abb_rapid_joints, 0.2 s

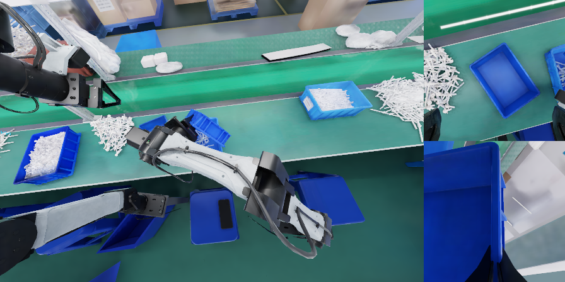R joints 71 140 130 -67 72 -57, 314 112 188, 92 -24 -30, 38 61 69, 4. L joints 12 77 98 -85 7 11, 274 347 310, 46 -3 -89, -2 -100 2, 98. Camera 57 -7 562, 41 9 -91, 10 -99 -5
T_ROB_R: MoveAbsJ [71.2,140.1,129.8,-67.0,72.3,-57.2], vmax, fine, tool0;
T_ROB_R: g_MoveTo 4.0;
T_ROB_L: MoveAbsJ [11.9,77.0,98.4,-84.7,7.1,11.1], vmax, fine, tool0;
T_ROB_L: g_MoveTo 97.5;

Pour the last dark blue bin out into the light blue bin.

T_ROB_R: MoveAbsJ [73.0,143.3,132.2,-68.1,81.8,-60.8], vmax, fine, tool0;
T_ROB_R: g_MoveTo 0.0;
T_ROB_L: g_MoveTo 98.2;
